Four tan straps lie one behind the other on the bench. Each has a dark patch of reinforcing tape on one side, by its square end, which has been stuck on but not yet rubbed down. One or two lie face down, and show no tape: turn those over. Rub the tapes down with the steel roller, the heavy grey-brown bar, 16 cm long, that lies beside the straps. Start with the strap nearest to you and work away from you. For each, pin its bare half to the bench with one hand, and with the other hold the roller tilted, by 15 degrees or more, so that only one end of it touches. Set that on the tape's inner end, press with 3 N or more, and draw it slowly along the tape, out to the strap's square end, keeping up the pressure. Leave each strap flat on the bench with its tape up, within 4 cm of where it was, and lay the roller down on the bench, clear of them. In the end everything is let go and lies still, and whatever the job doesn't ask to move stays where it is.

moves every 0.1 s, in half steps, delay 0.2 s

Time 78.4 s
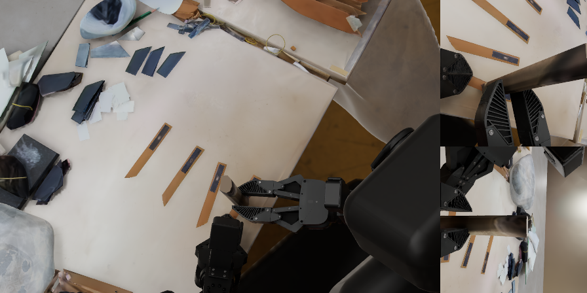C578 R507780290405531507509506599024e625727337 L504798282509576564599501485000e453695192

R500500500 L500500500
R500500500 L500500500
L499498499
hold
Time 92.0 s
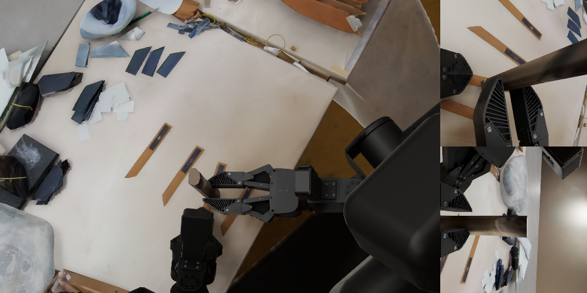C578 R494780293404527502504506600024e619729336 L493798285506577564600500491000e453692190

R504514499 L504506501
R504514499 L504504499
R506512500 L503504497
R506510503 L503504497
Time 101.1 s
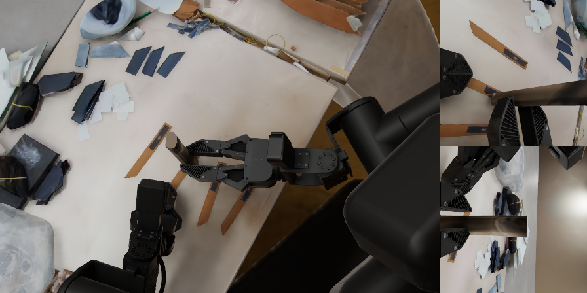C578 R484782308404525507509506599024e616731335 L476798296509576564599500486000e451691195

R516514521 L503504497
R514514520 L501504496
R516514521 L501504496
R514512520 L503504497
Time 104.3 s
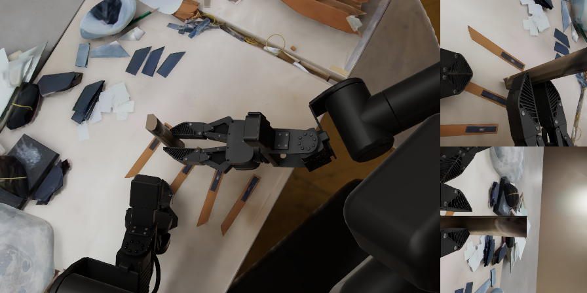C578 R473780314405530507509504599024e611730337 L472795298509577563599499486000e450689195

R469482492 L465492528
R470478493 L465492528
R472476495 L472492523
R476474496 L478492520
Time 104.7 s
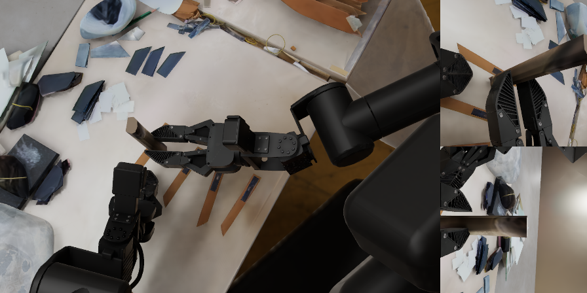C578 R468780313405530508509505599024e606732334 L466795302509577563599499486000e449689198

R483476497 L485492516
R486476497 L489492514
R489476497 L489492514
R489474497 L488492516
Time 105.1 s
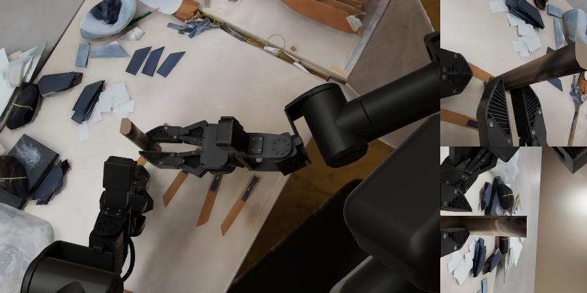C578 R466780313405529508510505599024e604733334 L464795304509577563599500486000e449690199

R489474497 L486492514
R489474497 L486492514
R490480496 L486492514
R494488497 L490492513
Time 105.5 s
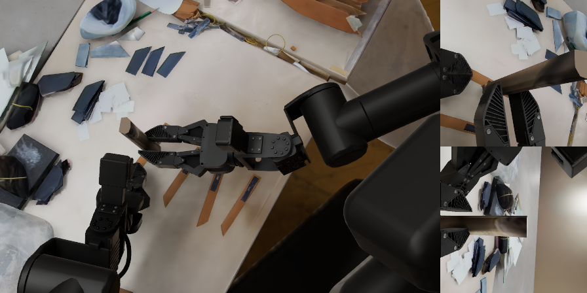C578 R466778313404528508509505599024e604733334 L462795305509577563599500486000e449690200

R499494499 L495492511e503506497
R497496500 L496492510e504506496
L497494506
L497494503
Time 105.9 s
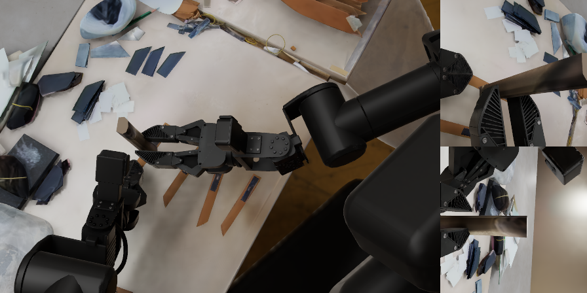C578 R465777312404527507509505599024e603733334 L461794306509577563599500486000e449690200

L496494504
L497494506
L497496506
L499498501
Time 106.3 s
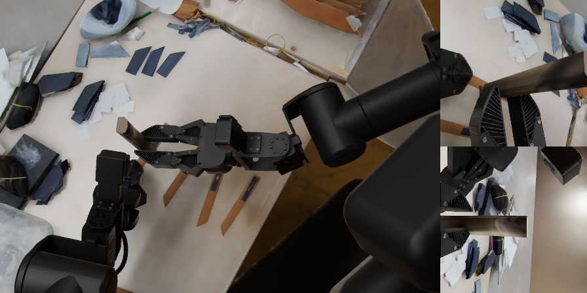C578 R465777312404527507509505599024e603733334 L461794306509577563599500486000e449691200

hold
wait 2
R503508500 L500508500
R503516500 L500516500
R504522499 L501520499
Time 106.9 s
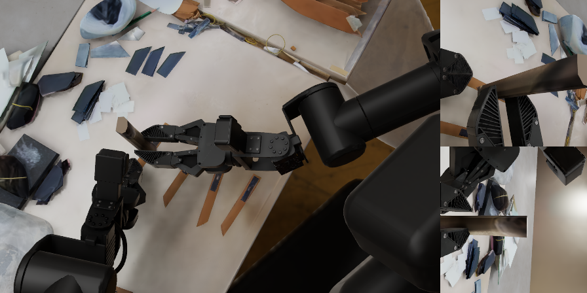C578 R464777313404526507509505599024e603733333 L461794306509577564599500486000e449691200

R504524496 L503518497
R503520494 L503514497
R503518494 L503512500
R503514494 L503510500
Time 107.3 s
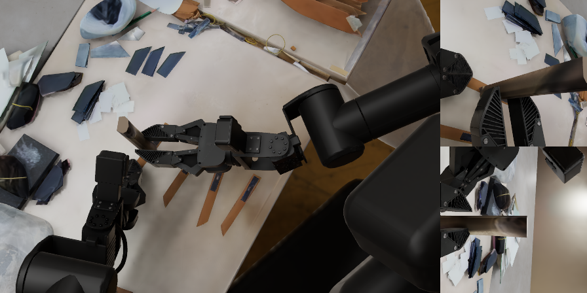C578 R465780313404527508509505599024e603733332 L460797306508576564599500486000e449692201

R504514496 L503510500
R504514496 L503508497
R503512494 L503504497
R504510496 L503504497
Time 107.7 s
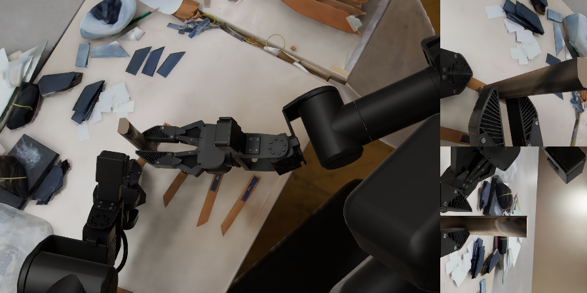C578 R465782313404526508509505599024e602734332 L460798307508576564599500486000e449693201

R507508498 L503504497
R511510505 L503504497
R513512510 L503504497
R513512512 L503504497
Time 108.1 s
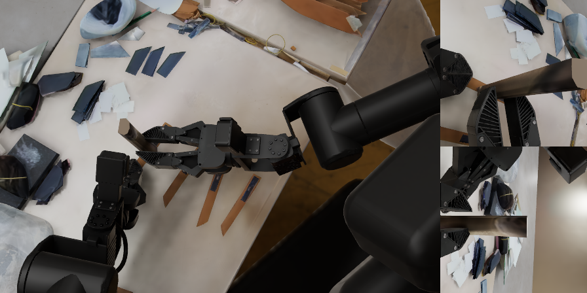C578 R465782313404526507509505599024e603734332 L460798307508576564599500486000e449693201

R516512515 L503504497
R517512517 L503504497
R517512517 L503504497
R516512515 L503504497
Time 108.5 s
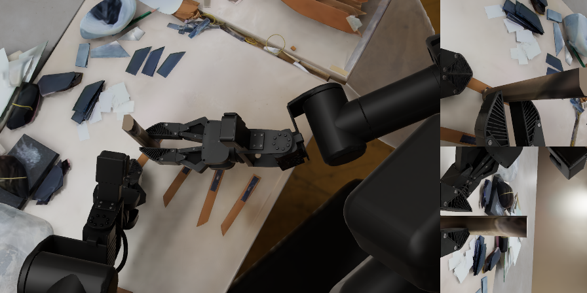C578 R466782316404526507508505600024e604733333 L460798307508576564599500486000e449693201

R517512517 L503504497
R517512517 L503504497
R517512517 L503504497
R516512515 L503504497
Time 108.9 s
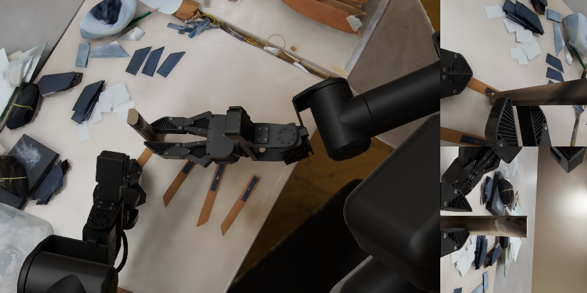C578 R468782318404526507508505600024e606733334 L460798307508576564599500486000e449693201

R517512517 L503504497
R517512517 L503504497
R516512518 L503504497
R516512518 L503504497
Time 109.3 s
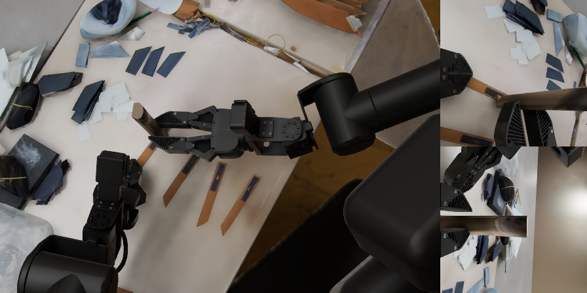C578 R470782321404526507508505600024e608732335 L460798307508576564599500486000e449693201

R516512518 L503504497
R517512517e517502497 L503504497
R514512514e515502495 L503504497
R514512511 L503504497
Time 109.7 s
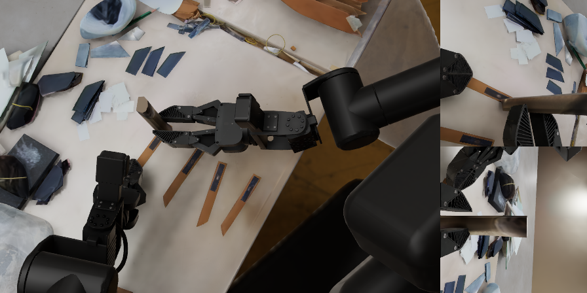C578 R472782323404526507508505600024e610731336 L460798307508576564599500486000e449693202

R513512510 L503504497
R514512511 L503504497
R514512511 L503504497
R511512508 L503504497
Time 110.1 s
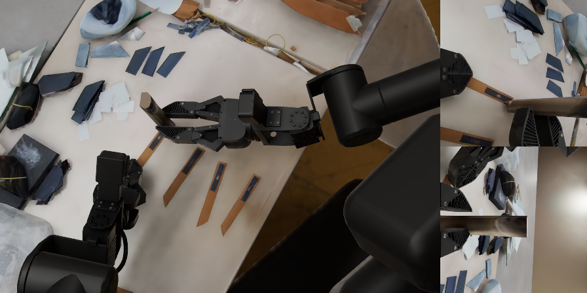C578 R473782325404526507508505600024e611731335 L460798307508576564599500486000e449693202

R509512506 L503504497
R509512503 L503504497
R509512503 L503504497
R509512503 L503504497
R509512503 L503504497
R506512503 L503504497
R504510501 L503504497
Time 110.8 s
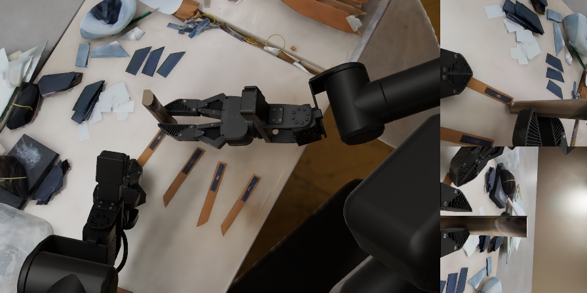C578 R474782326404526507508505600024e612731336 L460798307508576564599500486000e449693202

R504510501 L503504497
R504510501 L503504497
R504510501 L503504497
R504508501 L503504497
R504504501 L503504497
R506498503 L503504497
R504486504 L503504497
R501474504500500497490 L503504497
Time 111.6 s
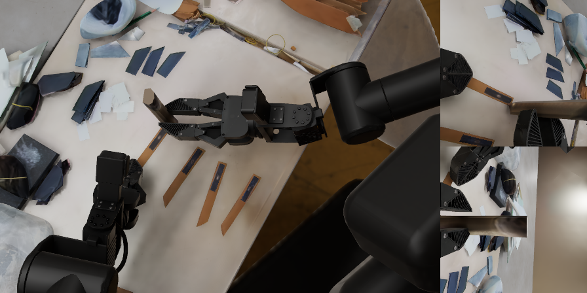C578 R475783326404527507509505599024e613730337 L460798307508576564599500486000e449693202

R504466504500498492490 L503500497
R509462506500498489490 L503496497
R514462505501496482490 L503486497499502499514
R518464504501494476490 L500476497500502500507
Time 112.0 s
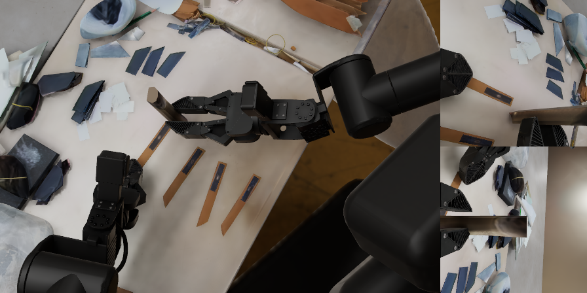C578 R478783327407535507510505599024e615727340 L461798307509576564599500486000e449693201

R520460505502494474490 L496464493501500501517
R519462507502496474490 L494458486503500500513
R517464505501494473490 L492452476503500500525
R516466507501494473490 L492450468501498501519
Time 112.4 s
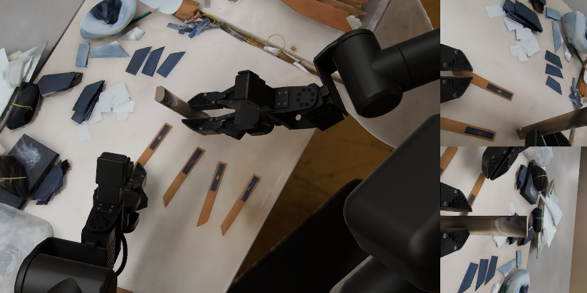C578 R487783328420559505509503600024e616719348 L461793304510577563599499485015e450689197

R514466511502496474490e468478522 L494448463501498501527
R514468508504496473490e459482516 L495448462501500501519
R513476504501494473490 L495450465501500501520
R511484508501494473490 L495452468501500501512
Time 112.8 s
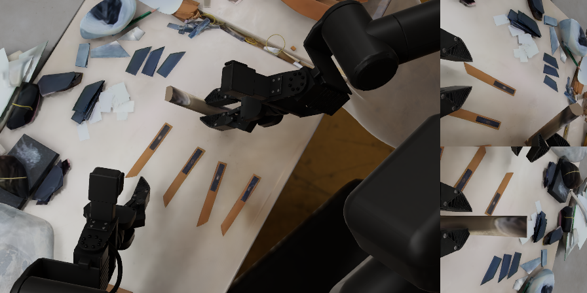C578 R496783329438578503506501600024e611714353 L461784295510577563599499485044e452683188

R516498515502496472490 L494462477501500501507
R516506510501496470490 L493472487
R519514510501496470490 L496484496
R520516508501496470490 L496492501
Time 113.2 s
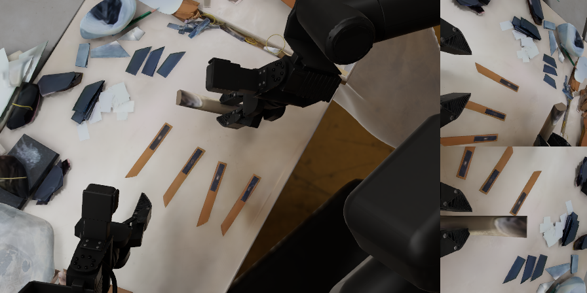C578 R503785330459591501503501600024e601711355 L461777289510577563599499485055e455679180

R523518511501498467490 L497494503
R521518510501496467490 L497496503
R521518510502496469490 L496496504
R517516508501496473490 L496496504
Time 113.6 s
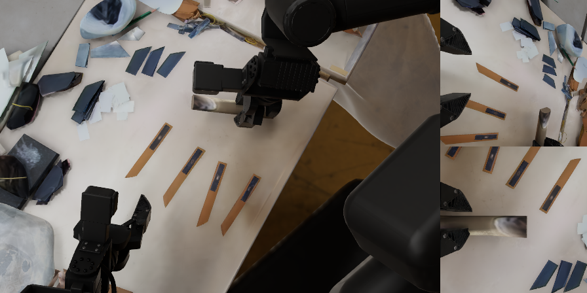C578 R511791332484599499501501600024e589708354 L461777289510577563599499485055e456678179

R509510506501498482490 L497496503
R503508506501498487490e465468502 L499498501
R503510503501498490490e468466505
R499504507504498493490
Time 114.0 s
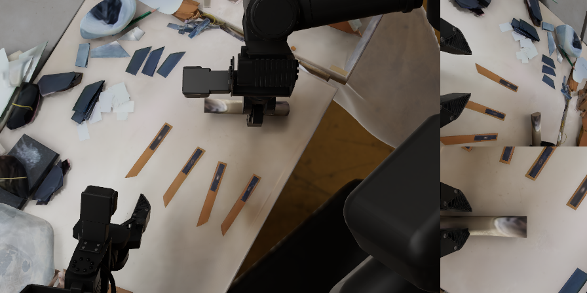C578 R516795332501600498499502600024e580705353 L460776289510577563599500485055e456678179

R496502504
R493502499499498499490
R493504499e486480503
R490504499e487478504
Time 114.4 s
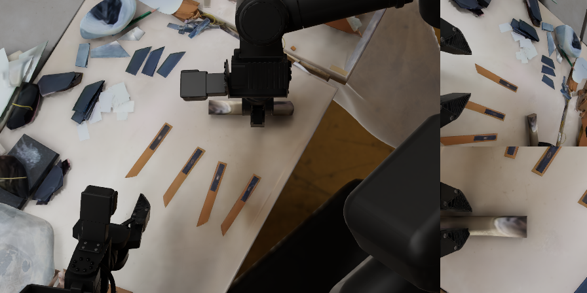C578 R518797334506600500498500600024e576702353 L460776290510577563599500485055e456678179

R490500504
R489502500
R489502497
R489502497
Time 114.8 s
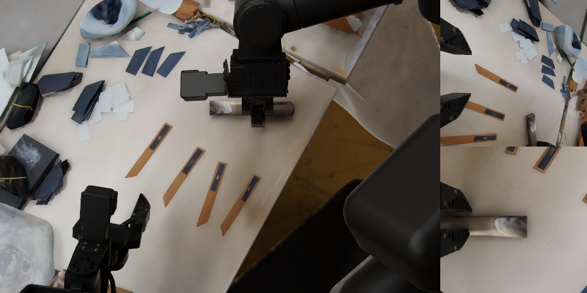C578 R518799334507600499498501600024e575700354 L460776290510577563599500485055e456678179

R489502497e492490500
R489502497e492490500
R490502499
R489502497
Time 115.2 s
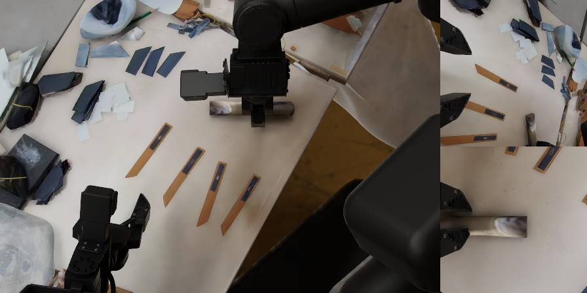C578 R518799334507600499498501600024e575699354 L460776290510577563599500485055e456678179

R489502497
R489502497
R489502497
R489502497503500503533
R489502497503500503533
R493498496501500501528
R496496496499500501512
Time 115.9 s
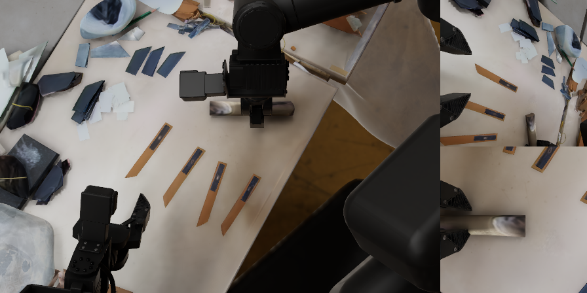C578 R517799334506600500498500600045e574699354 L460776290510577563599500485055e456678179

R496480496
R496462501e496466513
R494432506e500450520
R496412510
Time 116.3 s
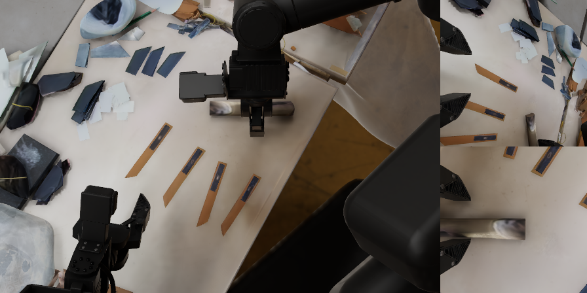C578 R517797333506600499498501600056e574698354 L460776290510577563599500485055e456678179

R494424509
R496446507
R500472506
R499490504
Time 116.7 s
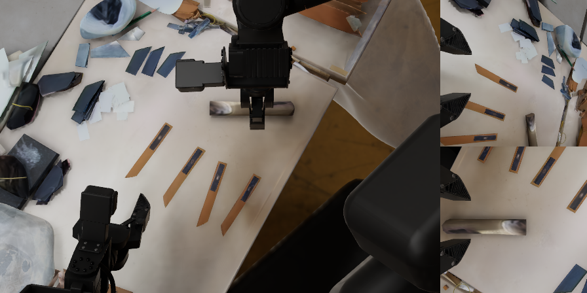C578 R517782333506600499498501600056e575689358 L460776290510577563599500485055e456678179

hold
hold
hold
hold
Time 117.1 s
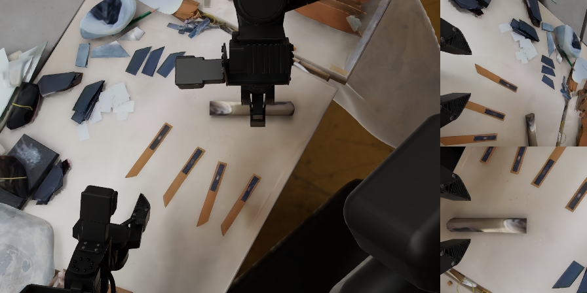C578 R517781333506600499498501600056e575687358 L460776290510577563599500485055e456678179

hold
hold
hold
hold
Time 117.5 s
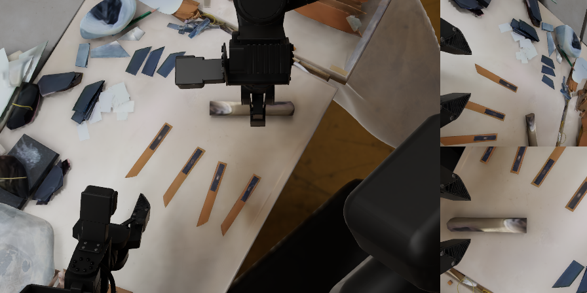C578 R517780334506600499498501600056e575687358 L460776290510577563599500485055e456678179

hold
hold
hold
hold
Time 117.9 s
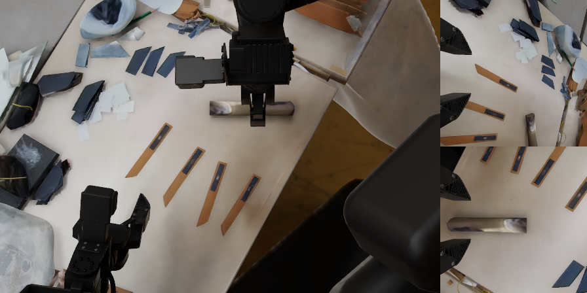C578 R517780334506600499498501600056e575687358 L460776290510577563599500485055e456678179

hold
hold
hold
hold
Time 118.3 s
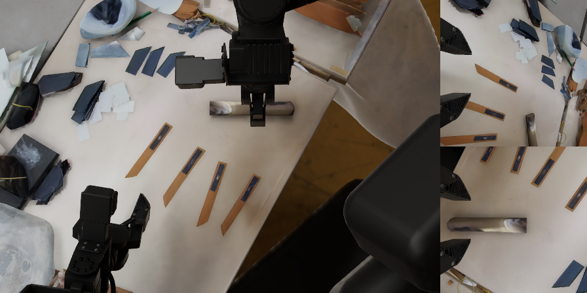C578 R517780334506600499498501600056e575687358 L460776290510577563599500485055e456678179

done
